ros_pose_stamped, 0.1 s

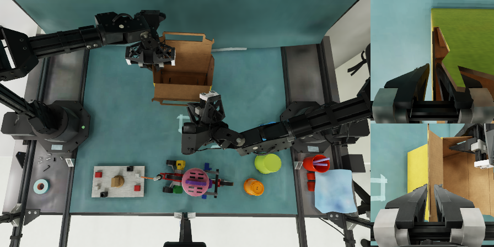R 25 -20 204, 61 54 -58, 71 -4 71, 8. L 185 106 140, 0 -2 -100, -3 -100 2, 8. Camera -152 -1 784, 21 0 -98, 0 -100 0
right_pose: {position: {x: 0.0245, y: -0.0204, z: 0.2043}, orientation: {x: 0.560, y: 0.689, z: 0.454, w: 0.073}}
right_gripper: {position: 0.0076}
left_pose: {position: {x: 0.1854, y: 0.1060, z: 0.1403}, orientation: {x: 1.000, y: -0.016, z: -0.001, w: 0.008}}
left_gripper: {position: 0.0080}

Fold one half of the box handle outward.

right_pose: {position: {x: 0.0246, y: -0.0207, z: 0.2043}, orientation: {x: 0.560, y: 0.688, z: 0.455, w: 0.074}}
right_gripper: {position: 0.0260}
left_pose: {position: {x: 0.1854, y: 0.1069, z: 0.1404}, orientation: {x: 1.000, y: -0.015, z: 0.000, w: 0.008}}
left_gripper: {position: 0.0264}
